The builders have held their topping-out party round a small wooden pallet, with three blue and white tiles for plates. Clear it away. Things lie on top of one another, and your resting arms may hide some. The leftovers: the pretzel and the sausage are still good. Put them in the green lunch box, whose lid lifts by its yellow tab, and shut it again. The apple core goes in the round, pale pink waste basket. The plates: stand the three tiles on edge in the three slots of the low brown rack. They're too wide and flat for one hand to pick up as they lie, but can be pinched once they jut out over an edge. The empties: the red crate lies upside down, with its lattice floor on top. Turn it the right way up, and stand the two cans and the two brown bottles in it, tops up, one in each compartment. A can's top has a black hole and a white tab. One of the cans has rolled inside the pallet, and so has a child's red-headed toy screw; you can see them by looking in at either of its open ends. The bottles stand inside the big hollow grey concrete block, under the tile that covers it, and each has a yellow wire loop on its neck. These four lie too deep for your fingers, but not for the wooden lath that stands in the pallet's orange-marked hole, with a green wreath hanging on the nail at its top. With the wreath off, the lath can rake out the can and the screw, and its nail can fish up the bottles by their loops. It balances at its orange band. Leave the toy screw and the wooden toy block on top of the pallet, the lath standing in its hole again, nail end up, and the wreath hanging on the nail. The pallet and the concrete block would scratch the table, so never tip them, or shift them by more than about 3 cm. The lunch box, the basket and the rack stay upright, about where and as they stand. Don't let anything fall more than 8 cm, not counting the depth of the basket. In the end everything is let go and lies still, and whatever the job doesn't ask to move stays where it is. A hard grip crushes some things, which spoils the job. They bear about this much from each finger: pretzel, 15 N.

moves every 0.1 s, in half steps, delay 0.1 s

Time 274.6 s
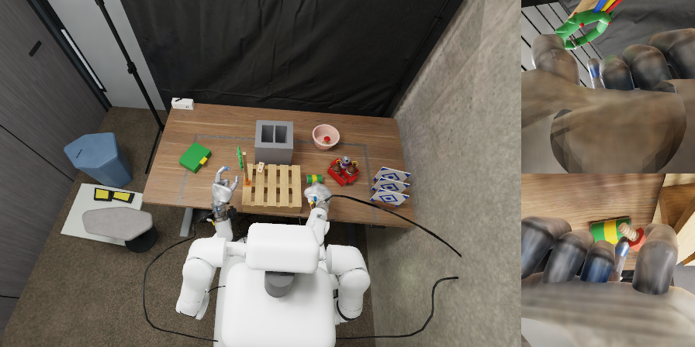C561 R560819406465585538425499434024e577785266 L468767394570468563430484569041e438780267

R463466522502488502490 L465512486
R443474525498484506490 L451510484
R433470531500482506490 L443514483
R455476522500488504490 L461512488
R453484520498486504490 L472510491
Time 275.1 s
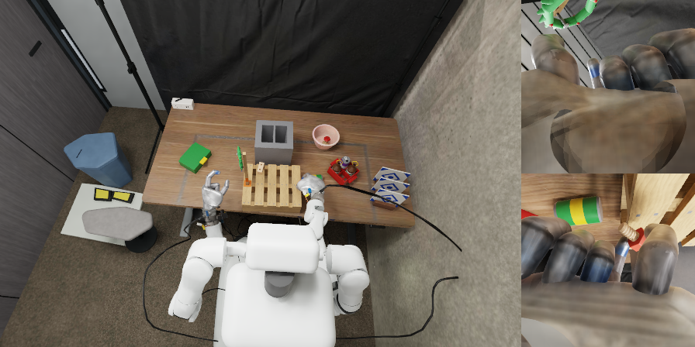C561 R550814411458584534433496426024e577787273 L458768391570468564430484569041e433777265

R441486523498484506490 L476506491
R433480529500482506490 L472508491
R453486520500488504490 L480506495
R453492514502490492490 L490506498
R446498511501490484490e498506536
